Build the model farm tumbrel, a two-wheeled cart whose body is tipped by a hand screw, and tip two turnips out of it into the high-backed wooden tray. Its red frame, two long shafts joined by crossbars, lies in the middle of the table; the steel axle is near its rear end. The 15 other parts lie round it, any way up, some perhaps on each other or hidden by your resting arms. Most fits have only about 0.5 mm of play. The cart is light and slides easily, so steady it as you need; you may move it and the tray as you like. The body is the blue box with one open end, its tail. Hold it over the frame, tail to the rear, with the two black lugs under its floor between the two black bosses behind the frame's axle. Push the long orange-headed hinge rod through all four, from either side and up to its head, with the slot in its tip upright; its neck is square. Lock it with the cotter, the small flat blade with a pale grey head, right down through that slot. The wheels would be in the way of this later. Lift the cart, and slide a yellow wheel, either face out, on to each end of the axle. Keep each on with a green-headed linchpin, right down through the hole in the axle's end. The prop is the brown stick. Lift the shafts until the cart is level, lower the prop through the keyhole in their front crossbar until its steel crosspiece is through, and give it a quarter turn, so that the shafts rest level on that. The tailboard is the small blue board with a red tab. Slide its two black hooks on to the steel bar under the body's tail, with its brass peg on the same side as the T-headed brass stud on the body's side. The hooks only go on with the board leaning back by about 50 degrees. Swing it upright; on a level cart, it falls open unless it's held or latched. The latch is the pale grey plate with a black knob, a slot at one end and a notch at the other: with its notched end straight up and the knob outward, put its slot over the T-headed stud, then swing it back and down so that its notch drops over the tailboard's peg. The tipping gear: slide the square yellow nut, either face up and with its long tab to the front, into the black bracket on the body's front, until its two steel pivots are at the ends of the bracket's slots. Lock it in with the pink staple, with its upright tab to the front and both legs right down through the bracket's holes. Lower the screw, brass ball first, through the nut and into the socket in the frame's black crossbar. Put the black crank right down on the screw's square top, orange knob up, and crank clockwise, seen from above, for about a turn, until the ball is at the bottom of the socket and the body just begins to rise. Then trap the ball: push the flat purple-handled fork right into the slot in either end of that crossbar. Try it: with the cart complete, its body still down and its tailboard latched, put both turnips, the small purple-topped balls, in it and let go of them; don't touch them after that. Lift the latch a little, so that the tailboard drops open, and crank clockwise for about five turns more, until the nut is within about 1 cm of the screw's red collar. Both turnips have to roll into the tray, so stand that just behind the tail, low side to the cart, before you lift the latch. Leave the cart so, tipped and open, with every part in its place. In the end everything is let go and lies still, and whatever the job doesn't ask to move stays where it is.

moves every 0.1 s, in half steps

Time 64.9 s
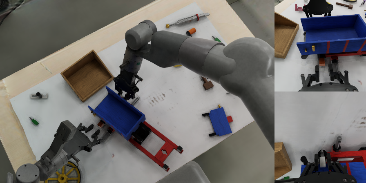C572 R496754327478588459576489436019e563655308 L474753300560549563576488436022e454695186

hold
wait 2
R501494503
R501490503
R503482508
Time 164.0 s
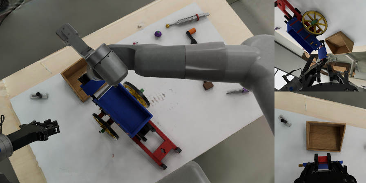C572 R472723337469590529569500572020e572653312 L453703294552569549415546526017e427648185

R506508496
R506508496
R506508496
R503510497
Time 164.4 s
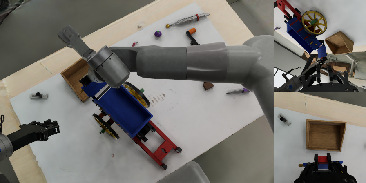C572 R472724336469590529569500573020e573654312 L453703294552569549415546526017e427648185

R503510497
R503508497
R505508498
R503506497
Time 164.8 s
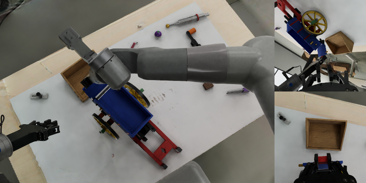C572 R473725335469590529569500573020e573655312 L453703294552569550415546526017e427648185

R503504499
hold
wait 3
R499506502497498497490
R498510506493498495490
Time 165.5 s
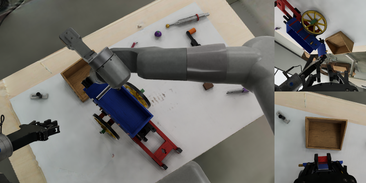C572 R473726335470591527568501573020e573655312 L453703294552569550415546526017e427648185

R497506503
hold
hold
hold
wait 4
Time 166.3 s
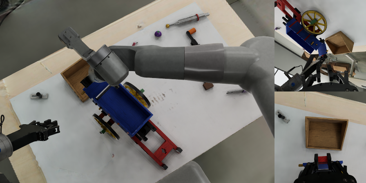C572 R473727336470592526568501573020e572655312 L453703294552569550415546526017e427648185

R502498501504500501490
R502498501509498506490
R504496500511500511490
R509496495512500513490
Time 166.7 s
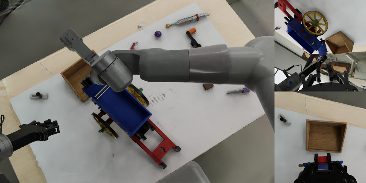C572 R473725336465588532568500573020e575655312 L453703294552569550415546526017e427648185

R512496492512500513490
R511498494509500510490
R511500494511500511490
R509498493512500513490
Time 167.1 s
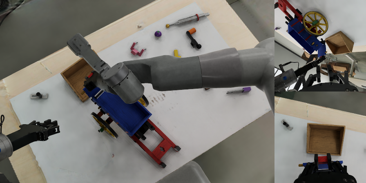C572 R474723335457581540568500573020e582657313 L453703294552569550415546526017e427648185

R513500490510500513490
R512502492509500510490
R512502492511500511490
R512500492512500513490e530524495
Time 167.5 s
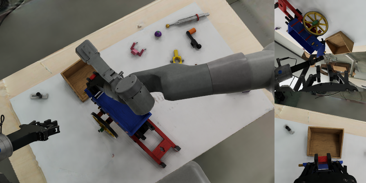C572 R475722333449572547568500573020e587660313 L453703294552569550415546526017e427648185

R513502490510500513490e531526493
R512504492509500510490
R512502492509500510490
R514502491510500513490
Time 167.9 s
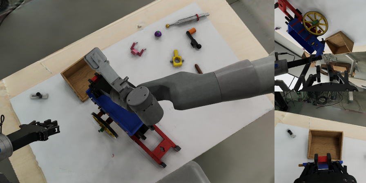C572 R476721332443563553568500574020e592663312 L453703294552569550415546526017e427648185

R514502491512500513490
R512504492509500510490
R512506492509500510490
R512504492511502511490
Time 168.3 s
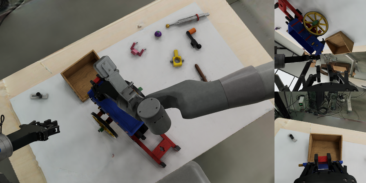C572 R478720331438553558568500573020e595666311 L453703294552569550415546526017e427648185

R515506489511502511490
R513506490511500511490
R512508492511500511490
R514506493510500513490
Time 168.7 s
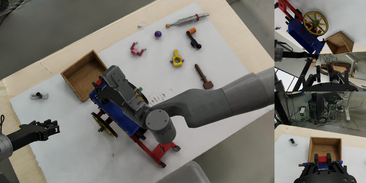C572 R479720329433541562568500573020e598669309 L453703294552569550415546526017e427648185

R514508491510500513490e519524486
R514508491509500510490e517524485
R509508495
R506508500
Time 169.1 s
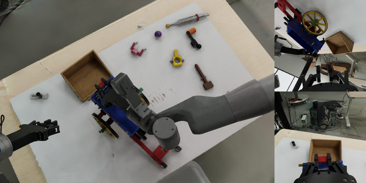C572 R481720328431533564568500574020e600672307 L453703294552569550415546526017e427648185

R504504501
R504504501
R504504501
R504504501
R504504501
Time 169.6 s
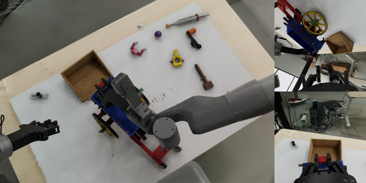C572 R481720328431533564568500573020e600672307 L453703294552569550415546526017e427648185

hold
hold
hold
L497504503497494503510
L493510508493490506510
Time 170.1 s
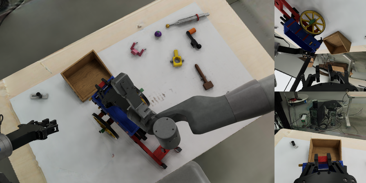C572 R481721328431534564568500573020e600672307 L451704295549571550413544522023e427649185

L493518512490486509506
L493526519487480510500
L490534526487478512500
L486540531487476512500e500502537
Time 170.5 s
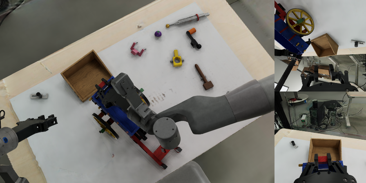C572 R481721328431534564568500573020e600672307 L448710299534579551408538504026e427651189

L481546538487474512500e501500546
L470548542488472515500
L474548544489472513500
L477552542489474513500
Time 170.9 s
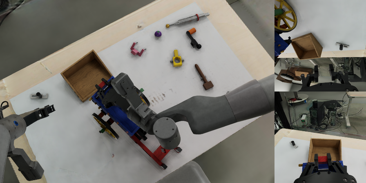C572 R481721328431534564568500573020e600672307 L441719308515586549406527480026e428652199

L487538527493484508500
L488538525495484507500
L476548533494476510500
L489542528493484508500e513510542
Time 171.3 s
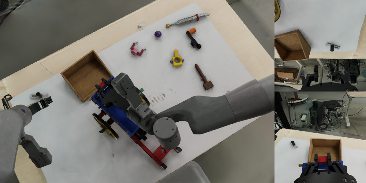C572 R481721328431534564568500573020e600672307 L436727315502589546408520465026e431656208

L487542527494484509500
L473546536495476513500
L487542527497482507500
L490546526496482509500
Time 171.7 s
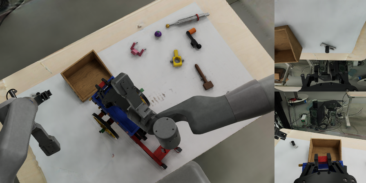C572 R481721328431534564568500573020e600672307 L431735321488589544413512451026e435658217

L478552528495476513500
L493542523497484507500
L491536518497486507500
L487536516499484508500
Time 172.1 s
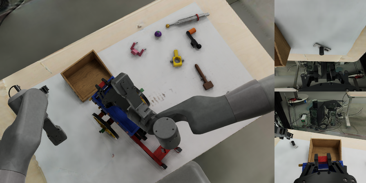C572 R481721328431534564568500573020e600672307 L427742326476588540420505440026e440662225

L496536516500486506500
L494530510498488506500
L500520506497492503500
L500518504499494504500
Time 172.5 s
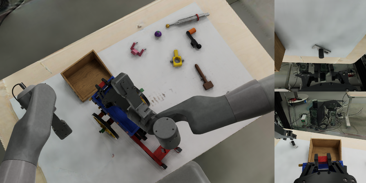C572 R481721328431534564568500573020e600672307 L425746329469588537425502433026e445665230

L499518504499494504500
L501518503499494504500
L500516504500494504500
L500518504
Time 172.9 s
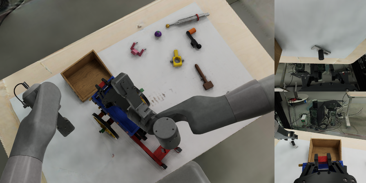C572 R481721328431534564568500573020e600672307 L424749330465586536429500430026e447666232

L501518503499496502500
L502512501
L504508500
L503506499
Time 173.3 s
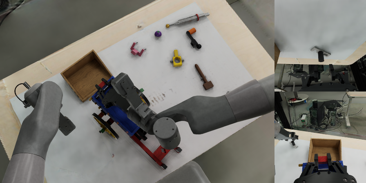C572 R481721328431534564568500573020e600672307 L423750330463586535430499429026e449667233

L504506500
L504504500
L504504500
L504504500
L504504500
L504504500
L504504500
L504504500
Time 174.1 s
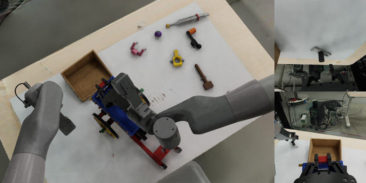C572 R481721328431534564568500573020e600672307 L424750330464586535430499429026e449667233

L503504499
hold
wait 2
L502510501498498499500
L503520503
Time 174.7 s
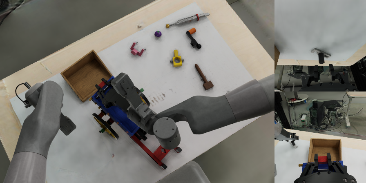C572 R481721328431534564568500573020e600672307 L424752331463586534430499428026e450667234

L502526507
L496526505
L495522502499498502494
L497520503499498502494
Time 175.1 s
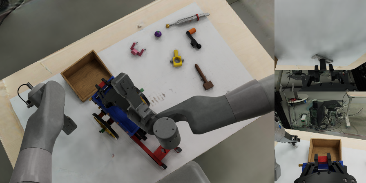C572 R481721328431534564568500573020e600672307 L423756332463586534431499428023e454669237

L499516504
L497512503
L497508501
L500506500
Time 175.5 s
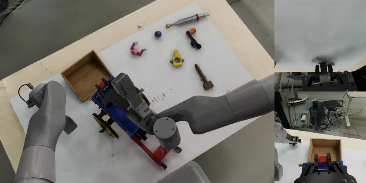C572 R481721328431534564568500573020e600672307 L423759332463586534431498428021e456669239

L500504500500500500485
L500502500500500500485
L502500501500500500492
L502500501500500500493
L502500501501500498493
L500500500501500498493
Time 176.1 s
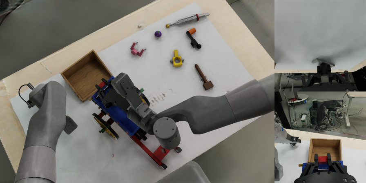C572 R481721328431534564568500573020e600672307 L423759332463586534431499428014e456670239

L500494500
L500488500
L500478500
L499468504
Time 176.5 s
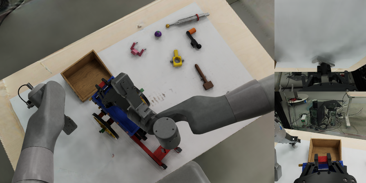C572 R481721328431534564568500573020e600672307 L423757331463587533431499428014e455669238

L498458506
L500454504
L500468504
L500486504
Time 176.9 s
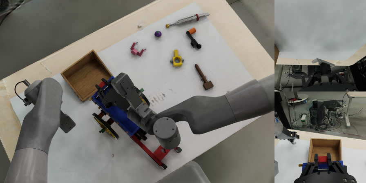C572 R481721328431534564568500573020e600672307 L423751332463587534431499428014e451667236

L499494504
L499494504
L499494504
L499496504
L499496504
L501496503
L501496503
L501496503
L501496503
L501496503
L501496503
L501496503
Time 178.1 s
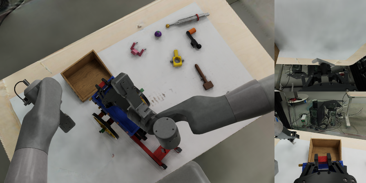C572 R481721328431534564568500573020e600672307 L423751332463587534431499428014e451667236

hold
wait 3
L503490497505498498490
L509480495509496493490
L515474489516492487490
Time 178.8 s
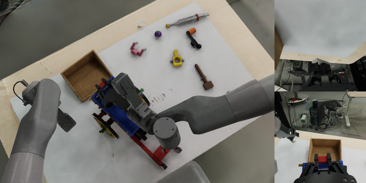C572 R481721328431534564568500573020e600672307 L424747332466586538433506426014e448666232

L521470485519490484490
L526468478523490481490
L530466478525490480490
L534468473524488477490
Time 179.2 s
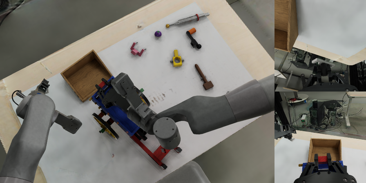C572 R481721328431534564568500573020e600672307 L430739329474582550441528424014e440668219

L537470472522488477490
L537474472522490477490
L538476470523490475490
L539478468521490474490
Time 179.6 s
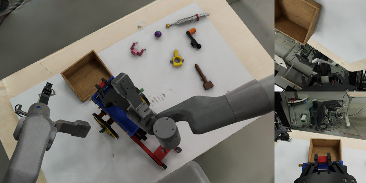C572 R481721328431534564568500573020e600672307 L438732324484576563455551427014e436670205

L540480469519492473490
L542482469520492471490
L540484469520492471490
L540486469518492471490
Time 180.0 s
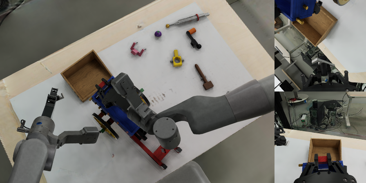C572 R481721328431534564568500573020e600672307 L446726318495568573472570434014e435672193

L540488469516492470490
L542490469516494470490
L542492469516494472490
L542496471514494469490
